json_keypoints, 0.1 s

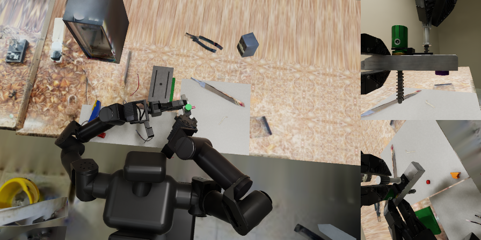R 326 -147 273, 50 -13 -86, 43 90 12, 17. L 417 -111 200, 34 -94 -9, 4 11 -99, 26. Camera -20 -146 1445, 28 3 -96, 13 -99 0
{"right": {"points": [266.4, -131.8, 375.3, 318.5, -163.6, 270.4, 334.2, -130.8, 274.6]}, "left": {"points": [376.1, 1.8, 210.9, 417.5, -108.0, 176.9, 415.6, -113.2, 222.5]}}

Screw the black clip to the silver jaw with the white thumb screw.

{"right": {"points": [266.9, -131.6, 370.7, 322.0, -156.2, 266.5, 330.6, -138.3, 268.7]}, "left": {"points": [376.2, 1.8, 210.9, 417.0, -109.4, 189.8, 416.2, -111.7, 209.6]}}
